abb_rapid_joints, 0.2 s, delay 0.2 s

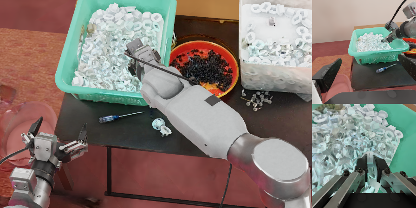R joints 20 84 -69 45 86 -25 17, 843 53 50, 78 21 -59, 43 -86 27, 14. L joints 63 -47 -20 -131 -52 33 -29, 546 211 170, 96 -14 -25, -14 -99 0, 100. Camera 12 -14 1095, 53 1 -85, 2 -100 0
T_ROB_R: MoveAbsJ [19.6,83.9,-69.3,45.3,85.5,-25.0,17.2], vmax, fine, tool0;
T_ROB_R: g_MoveTo 14.4;
T_ROB_L: MoveAbsJ [63.2,-47.4,-20.2,-131.1,-51.9,32.6,-29.2], vmax, fine, tool0;
T_ROB_L: g_MoveTo 100.4;

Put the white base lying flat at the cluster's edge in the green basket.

T_ROB_R: MoveAbsJ [19.3,84.2,-69.5,44.4,85.3,-24.6,16.6], vmax, fine, tool0;
T_ROB_R: g_MoveTo 29.6;
